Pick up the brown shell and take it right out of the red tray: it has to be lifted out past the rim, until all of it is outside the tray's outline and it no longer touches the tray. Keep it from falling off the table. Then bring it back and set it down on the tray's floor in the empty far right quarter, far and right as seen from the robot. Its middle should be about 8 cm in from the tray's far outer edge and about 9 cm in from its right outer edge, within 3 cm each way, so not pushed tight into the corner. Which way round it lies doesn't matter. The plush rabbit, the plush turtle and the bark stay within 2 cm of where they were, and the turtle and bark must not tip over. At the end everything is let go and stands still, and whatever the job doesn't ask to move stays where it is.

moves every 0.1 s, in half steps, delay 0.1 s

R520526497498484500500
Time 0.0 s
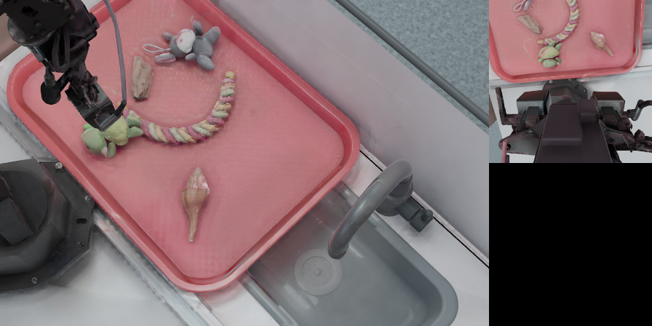C565 R465642333507599507437499578043

R538554494496470504500
R558586491494460506500
R568606492492450508500
R564616491491448511500
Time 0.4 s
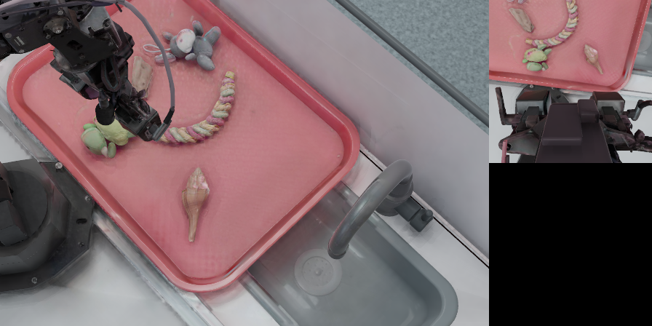C565 R475653332509599506418504557043

R558620491491446511500
R546618492493450510500
R534614492493454510500
R516586495494470508500
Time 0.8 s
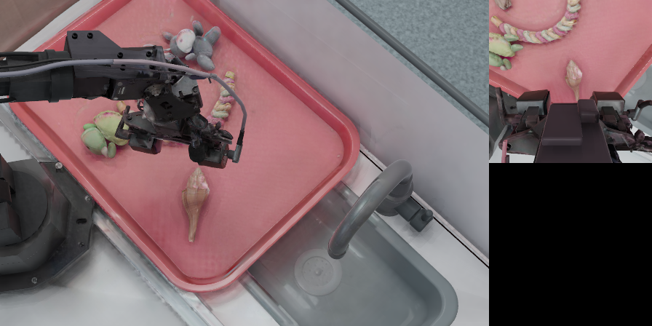C565 R488675331505600503402504519043

R502562498496484508500
R498534498498492506500
R494516498
R494506498
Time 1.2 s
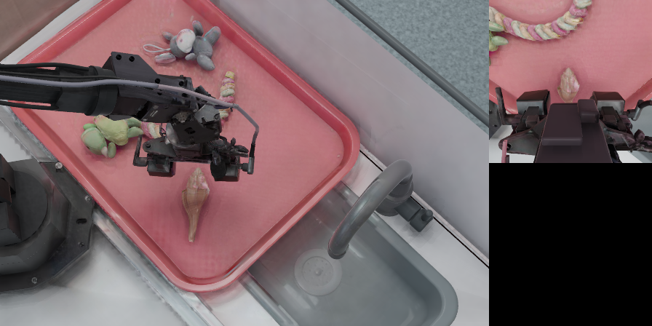C565 R490685331502600502400502507043

R496506498
R496506500
R496506498
R496504500
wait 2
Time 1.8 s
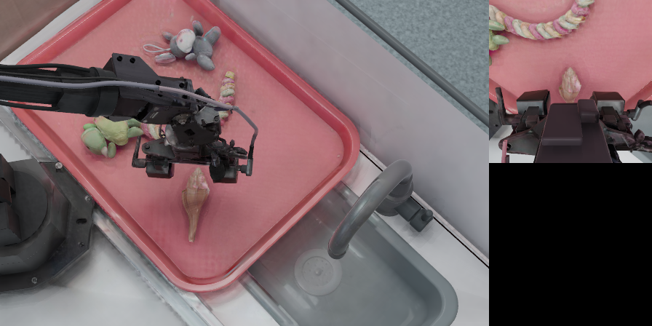C565 R489685330501600501400501507043

hold
R498520496
R500540494
R496544494
R496538496
R500530498
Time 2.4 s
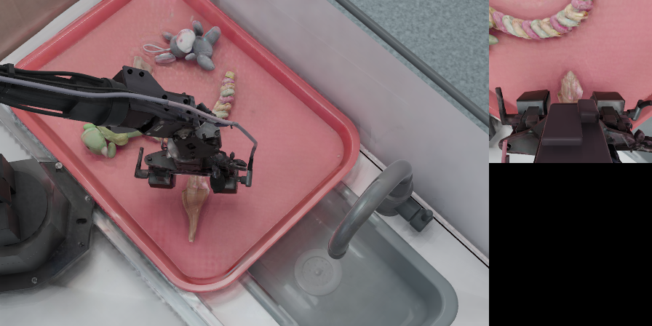C565 R489692330501600501400501508043

R500526498
R498520498
R498516500
R500510500498500500460
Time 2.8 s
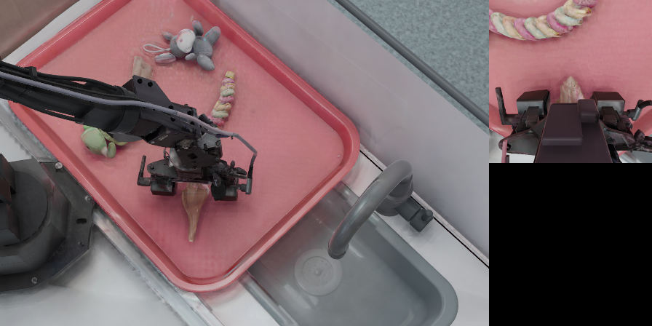C565 R489697330501600501400501508043

R502504498498500500460
R500500498500500500468
R500500500500500500469
R502500500500500500469
hold
R506468500
R512436499
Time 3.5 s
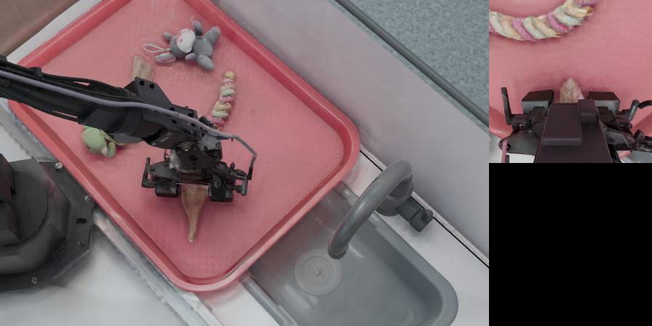C565 R489698330500600501400500508033

R538430462
R568432424502500492490
R575460398500506496490
R576484394
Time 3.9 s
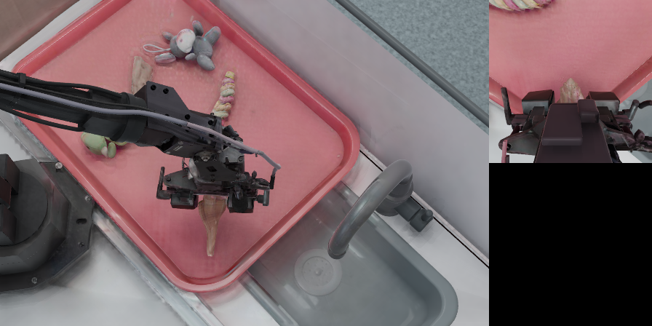C565 R497686320501600501400501506033

R571496398
R565498404
R548496429
R533496450
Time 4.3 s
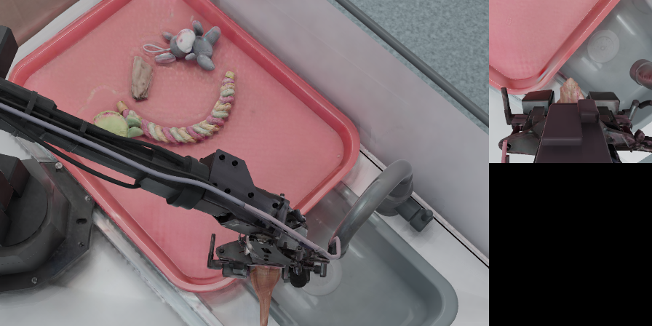C565 R511685300502600500400502508033

R515496477
R506496492
R500496500
R500494500
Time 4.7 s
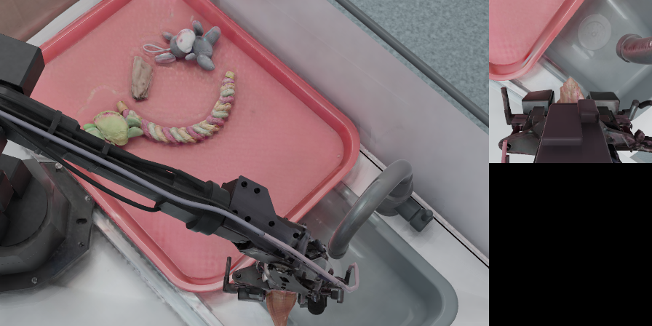C565 R514685295502600500400502509033

R500494500
R498496500
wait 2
R490498529
R479498557
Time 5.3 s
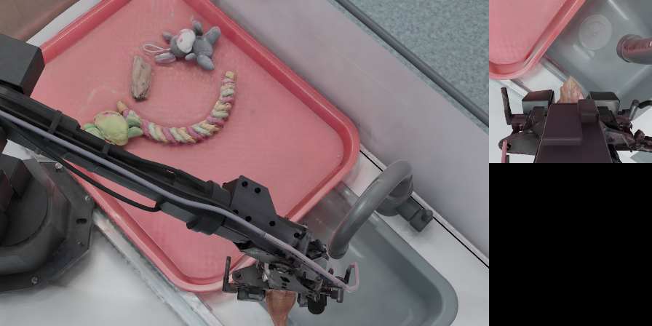C565 R514685296501600500400501509033

R469498592
R464496616
R475500624500494496490
R487500625500494494490
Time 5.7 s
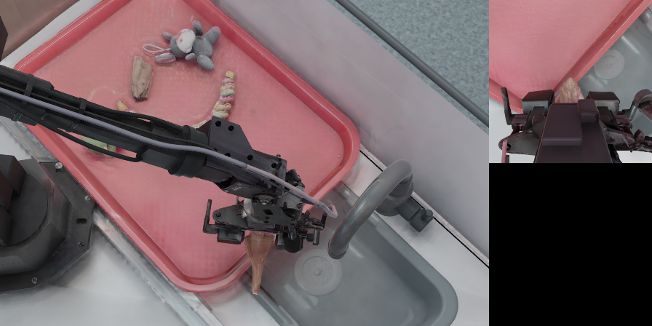C565 R508685314498600501400498510033

R507504624
R523504621
R536514606
R541524596
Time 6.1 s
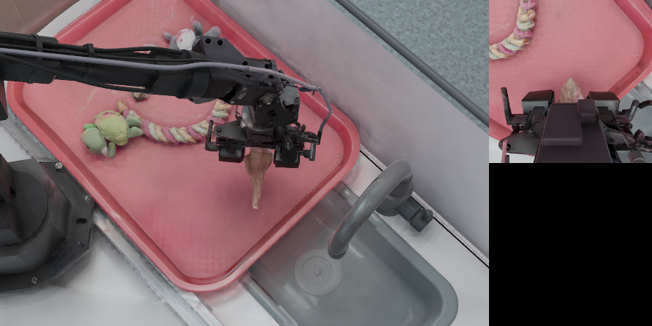C565 R509686338500600501400500509033

R532538564
R520546537
R509542516
R506534506
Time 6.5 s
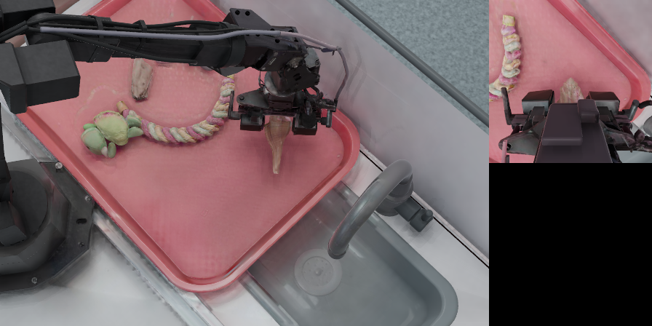C565 R514693349499600501400499507033

R504524506
R500522504
R500512504
R500506502
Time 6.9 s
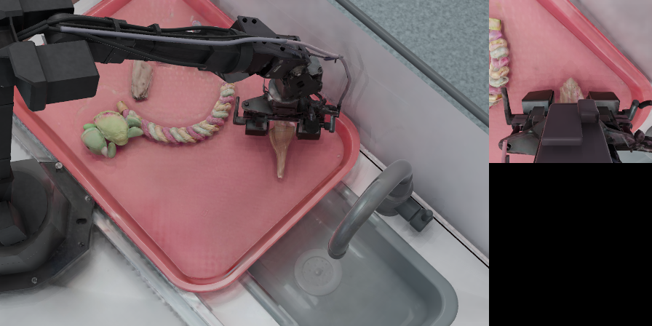C565 R516696350500600501400500508033

R500504502
R500502502
R500502502
R500504502
R500502504
hold
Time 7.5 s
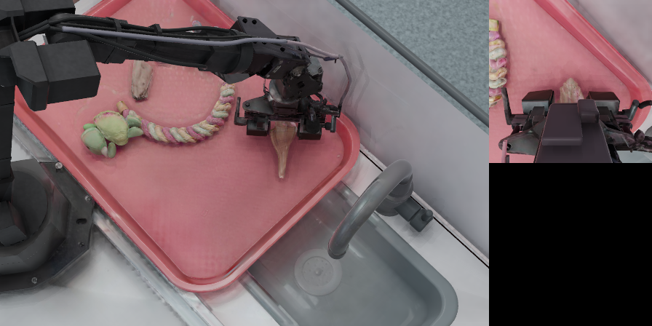C565 R516697350501600501400501508033

R498502502500500500514
R500502500500500502511
R504488502500500500509
R508474504
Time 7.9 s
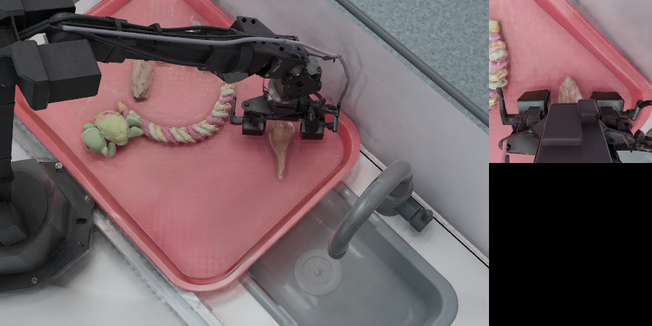C565 R516697350501600501400501507042

R508446504
R504424502
R506422502
R504432502
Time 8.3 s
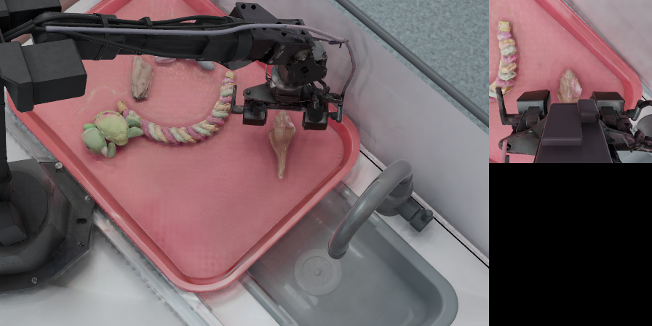C565 R516689350500600500400500507042

R502460500
R500482502
R500490500
R500492500
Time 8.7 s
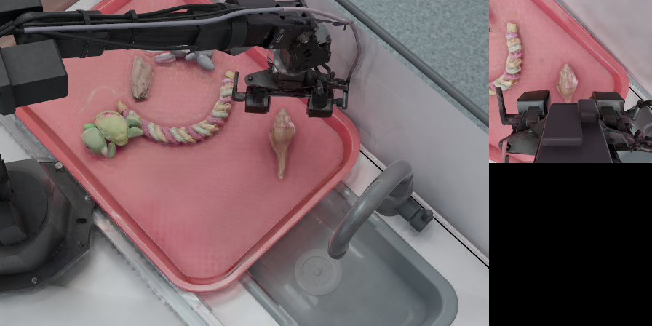C565 R517683351501600501400501507042

R498492500
R498492500
R500492500
R500494500
hold
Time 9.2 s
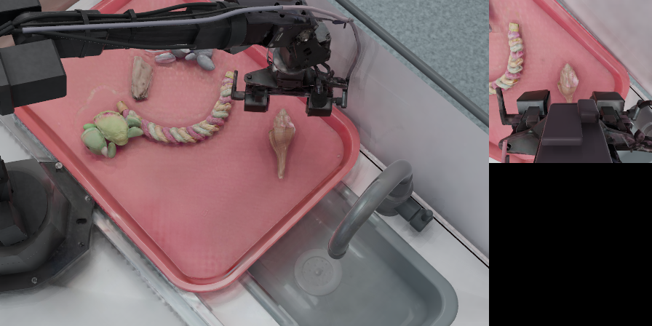C565 R516682351501600501400501507042

hold
hold
hold
hold
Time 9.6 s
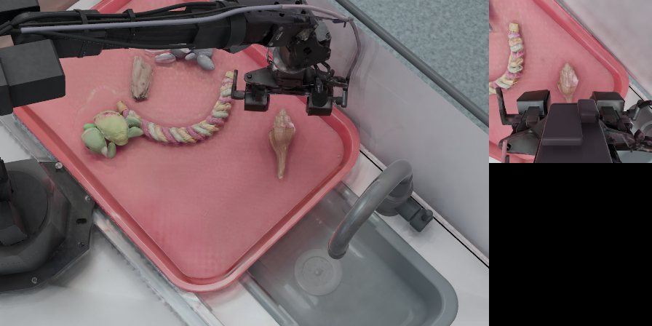C565 R516682351501600501400501507042

hold
hold
hold
hold
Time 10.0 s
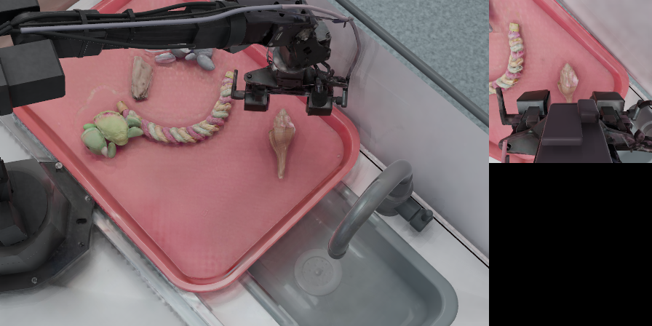C565 R516682351501600501400501507042

hold
hold
hold
hold
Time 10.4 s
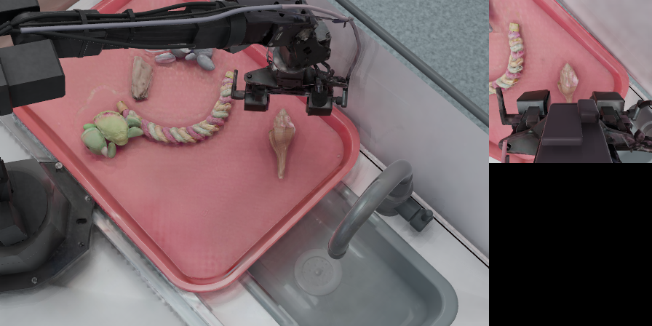C565 R516682351501600501400501507042

done
